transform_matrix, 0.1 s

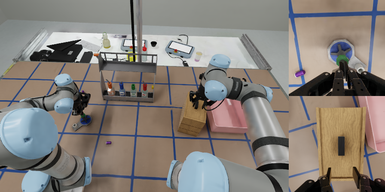R 398 -358 248, -1 1 -100, -27 -96 0, 47. L 412 356 99, 0 1 -100, -100 2 0, 7. Camera -110 -63 949, 63 1 -78, 4 -100 1
right matrix: 0.962 -0.271 -0.006 0.398 -0.271 -0.962 0.005 -0.358 -0.008 -0.003 -1.000 0.248; gripper: 0.047
left matrix: -0.021 -1.000 0.003 0.412 -1.000 0.021 0.007 0.356 -0.007 -0.003 -1.000 0.099; gripper: 0.007

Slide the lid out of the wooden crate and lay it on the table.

right matrix: 0.962 -0.271 -0.004 0.398 -0.271 -0.962 0.005 -0.358 -0.005 -0.003 -1.000 0.231; gripper: 0.007
left matrix: -0.022 -1.000 0.000 0.412 -1.000 0.022 0.007 0.355 -0.007 0.001 -1.000 0.086; gripper: 0.000
